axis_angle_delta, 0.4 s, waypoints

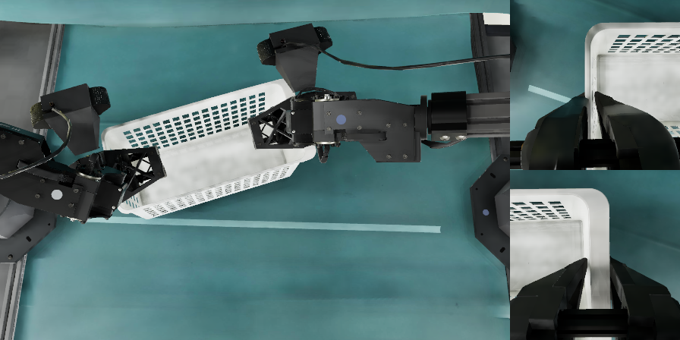R 116 -45 152, 40 12 -91, 30 -95 0, 18. L 25 225 155, 40 13 -91, 33 -94 1, 3. Camera -164 5 810, 29 2 -96, 2 -100 -1

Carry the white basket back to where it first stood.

right position: -7.0 0.3 0.0; rotation: 0.34 -0.43 0.83 0.9; gripper: 0.0
left position: -7.0 0.3 -0.4; rotation: 0.60 0.12 -0.79 1.1; gripper: 0.0
